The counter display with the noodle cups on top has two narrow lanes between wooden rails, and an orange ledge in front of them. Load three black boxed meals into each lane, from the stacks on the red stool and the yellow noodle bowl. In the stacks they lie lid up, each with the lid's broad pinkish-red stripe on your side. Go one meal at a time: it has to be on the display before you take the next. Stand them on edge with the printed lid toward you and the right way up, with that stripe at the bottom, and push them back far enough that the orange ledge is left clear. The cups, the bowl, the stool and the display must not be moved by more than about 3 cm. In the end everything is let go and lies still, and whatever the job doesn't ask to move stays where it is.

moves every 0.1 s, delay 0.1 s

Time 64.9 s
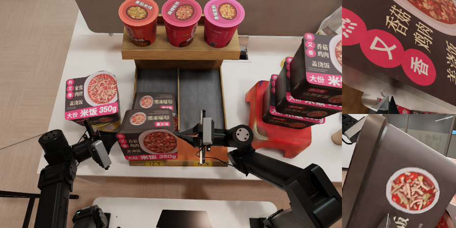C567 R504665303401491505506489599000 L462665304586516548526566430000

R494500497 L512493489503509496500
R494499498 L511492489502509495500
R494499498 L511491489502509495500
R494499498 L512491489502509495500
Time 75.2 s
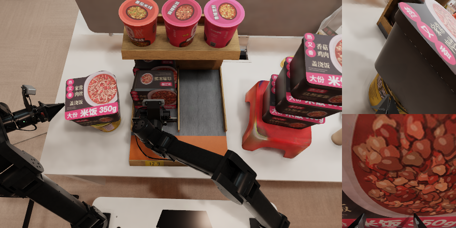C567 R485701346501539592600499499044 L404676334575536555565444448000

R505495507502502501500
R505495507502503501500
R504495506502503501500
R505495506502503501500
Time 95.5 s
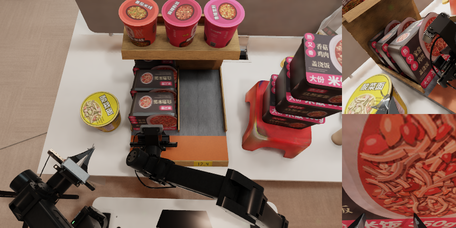C567 R485701322503538592600497499044 L441665292558514580566549443000

R510488490495498504460 L513492506492507498500
R518481487493498506471 L516490509489508497500
R521481485491496507491 L516490511487507496500
R518487486492495506500 L512493511488505497500
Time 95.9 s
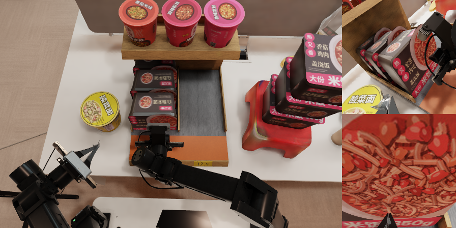C567 R492695320502541591600500498000 L447661294567518572561542432000

R520489489492496505500 L512494510490503498500
R523488490492496505500 L513494510490503498500
R527486490492496505500 L514492512491503498500
R515492492494496504500 L507496509494500499500
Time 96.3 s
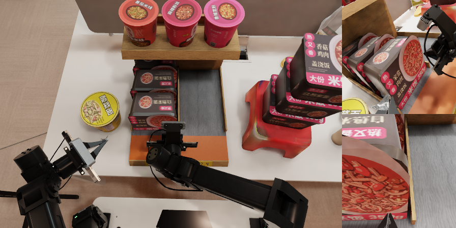C567 R503688318499548588600505499000 L454657297574523563556530423000

R515494493494496504500 L507497509495500499500
R521493492493496504500 L511494510494501499500
R528487493494497504500 L513493512494502499500
R516493493495497503500 L507495509496499500500
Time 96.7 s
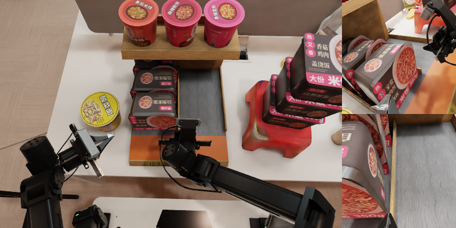C567 R513683317496551586599510498000 L459655299578526557553522418000

R516496492495496502500 L507496509496499500500
R522494491494496502500 L510494510496500499500
R529488493494497503500 L513493512495500499500
R515494493495496502500 L507495509497499500500
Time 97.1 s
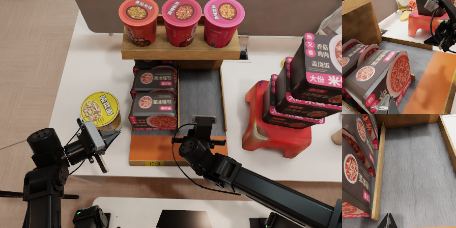C567 R523678316495554584599514497000 L464653301581527552550515415000

R515497492495496502500 L507496510497499499500
R521496491494496502500 L511495510497499499500
R529490492495497503500 L514492512496500498500
R515496492495496502500 L507494510
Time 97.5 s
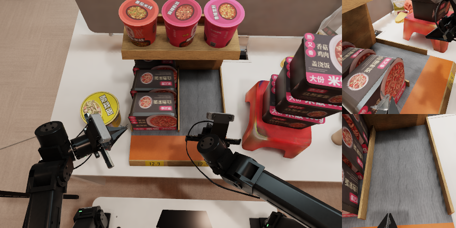C567 R533673315495556583599516495000 L469651303583528548548508413000

R515498492495496502500 L508495510498498499500
R521496491495496503500 L512494511497499499500
R529490491496497503500 L515491513497499498500
R514496492496496502500 L508494510
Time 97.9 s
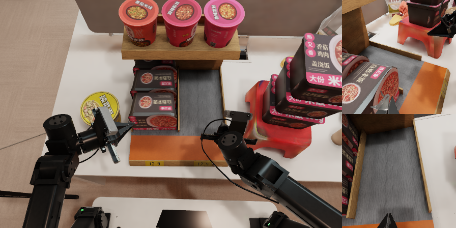C567 R544669314494558581598519494000 L474649306585528544546501411000

R514498491495496502500 L508494510499498499500
R520496490495497503500 L513493511498498499500
R527491489496498504500 L516491513497499498500
R513497491496496503500 L509493511
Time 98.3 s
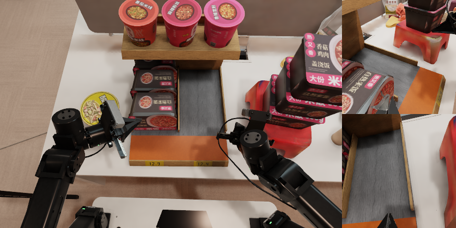C567 R555665312495560580597521491000 L480647308587528542545496411000

R513497490496496502500 L509494511499497498500
R519494490497496503500 L514492511498498498500
R527490489497497504500 L518490513497498497500
R512495491497496503500 L510493511499498498500
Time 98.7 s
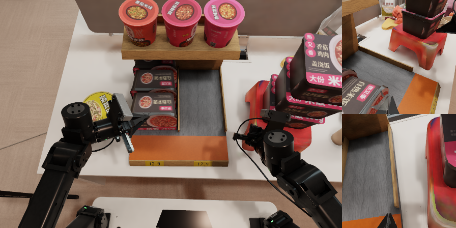C567 R566662310495561579597523488000 L486646310588527539543489411000

R511496490497496503500 L511493511499497498500
R519494490498497504500 L515491512498498497500
R525489488498497505500 L520489513498498497500
R510494492498495504500 L511492511499497498500
